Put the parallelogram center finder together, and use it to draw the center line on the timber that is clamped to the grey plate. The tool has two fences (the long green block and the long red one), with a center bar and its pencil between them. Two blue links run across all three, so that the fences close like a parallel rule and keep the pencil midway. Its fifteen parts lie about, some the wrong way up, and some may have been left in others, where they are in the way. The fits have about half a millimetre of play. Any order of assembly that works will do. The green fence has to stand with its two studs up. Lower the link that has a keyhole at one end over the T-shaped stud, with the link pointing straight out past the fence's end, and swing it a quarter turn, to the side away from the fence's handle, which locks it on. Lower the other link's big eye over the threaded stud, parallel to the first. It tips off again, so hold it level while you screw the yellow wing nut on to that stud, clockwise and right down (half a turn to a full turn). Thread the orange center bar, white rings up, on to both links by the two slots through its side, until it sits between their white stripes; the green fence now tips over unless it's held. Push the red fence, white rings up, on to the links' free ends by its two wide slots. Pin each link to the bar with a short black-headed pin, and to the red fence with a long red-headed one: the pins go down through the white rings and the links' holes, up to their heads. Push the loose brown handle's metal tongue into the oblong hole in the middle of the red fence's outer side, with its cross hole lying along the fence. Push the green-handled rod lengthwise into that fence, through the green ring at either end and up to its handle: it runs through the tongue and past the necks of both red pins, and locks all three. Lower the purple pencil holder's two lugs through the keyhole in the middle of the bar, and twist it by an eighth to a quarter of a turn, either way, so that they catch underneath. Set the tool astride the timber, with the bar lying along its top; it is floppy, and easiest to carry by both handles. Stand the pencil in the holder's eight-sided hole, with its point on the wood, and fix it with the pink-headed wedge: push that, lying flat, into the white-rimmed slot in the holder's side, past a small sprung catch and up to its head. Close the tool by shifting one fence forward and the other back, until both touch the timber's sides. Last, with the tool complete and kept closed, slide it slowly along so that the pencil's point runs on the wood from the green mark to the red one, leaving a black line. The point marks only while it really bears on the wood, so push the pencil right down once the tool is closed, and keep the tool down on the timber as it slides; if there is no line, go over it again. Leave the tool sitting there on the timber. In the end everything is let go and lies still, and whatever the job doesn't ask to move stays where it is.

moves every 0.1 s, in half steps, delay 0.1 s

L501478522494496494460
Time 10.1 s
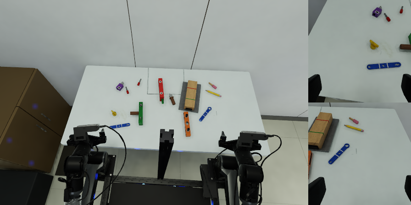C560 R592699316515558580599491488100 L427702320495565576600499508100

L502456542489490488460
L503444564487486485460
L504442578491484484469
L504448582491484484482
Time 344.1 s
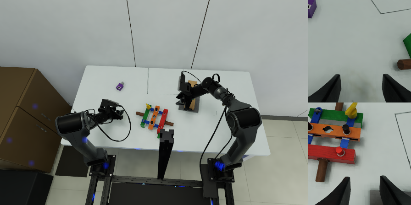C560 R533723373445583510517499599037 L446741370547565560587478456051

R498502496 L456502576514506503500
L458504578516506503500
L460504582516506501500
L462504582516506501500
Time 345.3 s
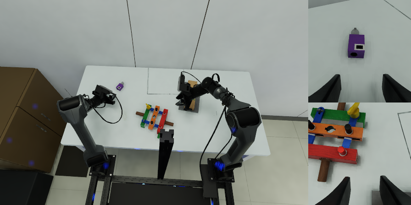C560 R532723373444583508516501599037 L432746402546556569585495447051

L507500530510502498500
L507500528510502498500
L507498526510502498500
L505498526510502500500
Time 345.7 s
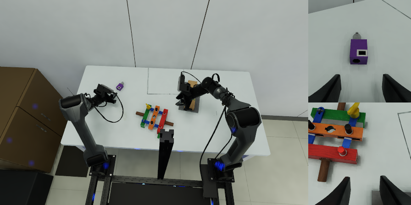C560 R532723373444583508516501599037 L433747405546554570584498446051

L505498524510502500500
L505496518508502498500
L503494514506502496500
L502494510
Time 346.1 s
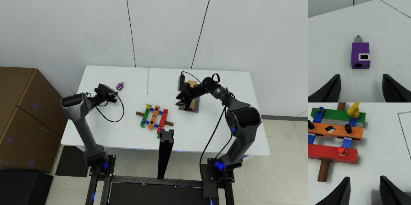C560 R532723373444583508516501599037 L434748407546552572584501445051

L502494510
L502494508
L502494508
L500494506
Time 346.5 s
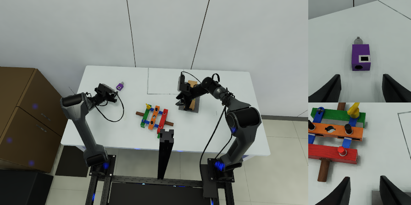C560 R532723373444583508516501599037 L434747408547551572583501445051

L500498502
hold
hold
hold
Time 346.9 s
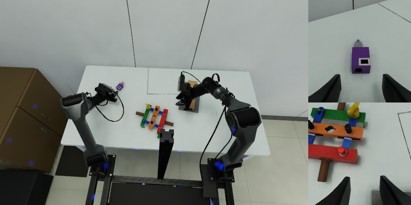C560 R532723373444583508516501599037 L434747409548550572583501445051

hold
L507510514
L515520527500498500500
L517518525
L517518523
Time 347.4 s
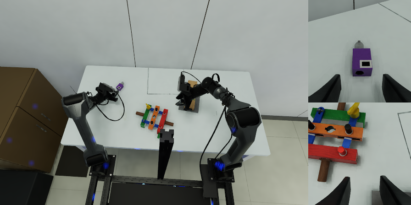C560 R532723373444583508516501599037 L435748411548549572584499445051

L515518523
L511516521
L511516517
L509514516
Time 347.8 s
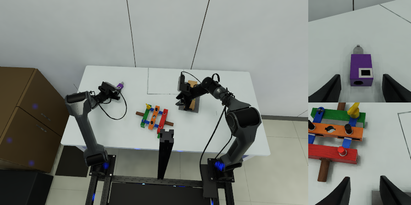C560 R532723373444583508516501599037 L438751415548549573584499445051

L507514514
L507514514
L507514514
L504512508
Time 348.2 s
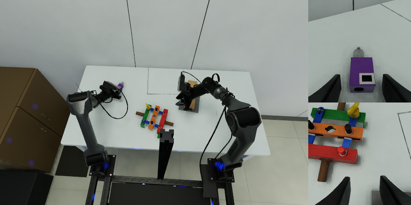C560 R532723373444583508516501599037 L439752417548549573584499445051

L504510508
L504510508
L502508506
L502506502
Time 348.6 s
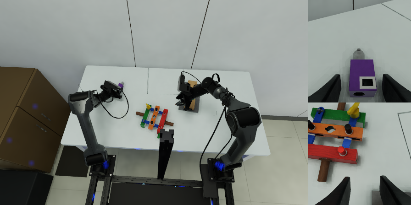C560 R532723373444583508516501599037 L440753418548549573584499445051

L500506502
L500506500
L500506500
L500504500500498504491
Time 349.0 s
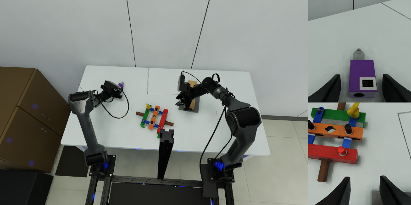C560 R532723373444583508516501599037 L440753418548549573584499445051

L500502500500498502491
L500502500500498502495
hold
hold
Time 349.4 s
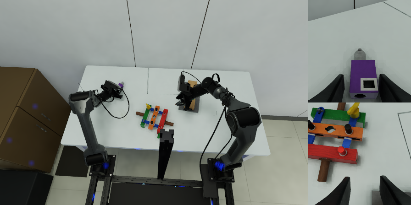C560 R532723373444583508516501599037 L440754419546550573584501446043

hold
L500500496498500500460
L500500496500500500460
L500500498500500500471
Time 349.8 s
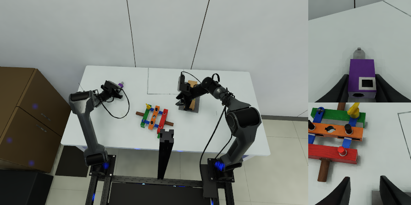C560 R532723373444583508516501599037 L440754419546550573584501446030

L500500498500500500471
L500500498500500498471
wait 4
L500474500
L498448500500500502490
L500440498505504516490
L504446498511508529490
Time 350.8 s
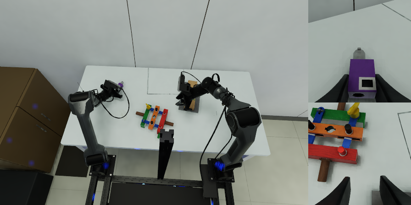C560 R532723373444583508516501599037 L440750418546550573584501446030

L512460489514512539490
L521468483514516545490
L523468481514516545490
L523468481514516543490
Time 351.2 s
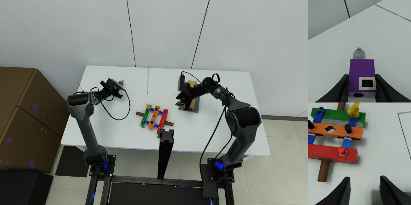C560 R532723373444583508516501599037 L442743416541555573577522441030

L527468479512518543490
L529470477512518541490
L531470474512520541490
L531472472512522541490
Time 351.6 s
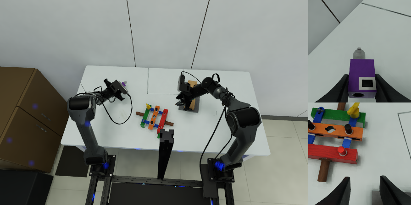C560 R532723373444583508516501599037 L447739411535559572562543434030

L533472470512522541490
L533474470510522540490
L535474468510524540490
L535476468510524538490
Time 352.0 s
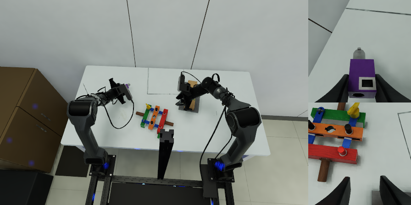C560 R532723373444583508516501599037 L453735405532563571540559430030

L536476466510526538490
L536476466510526538490
L536476466510528538490
L536478466510528536490
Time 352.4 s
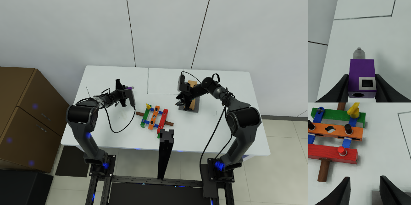C560 R532723373444583508516501599037 L459732399530566569515568429030

L536480464510530536490
L538480464510530534490
L538480464510530534490
L538480464510530534490
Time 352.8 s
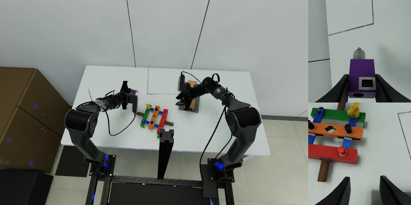C560 R532723373444583508516501599037 L466729393529568567488572432030

L538480464510532534490
L536480464510532534490
L536482464512534533490
L536482464512534533490
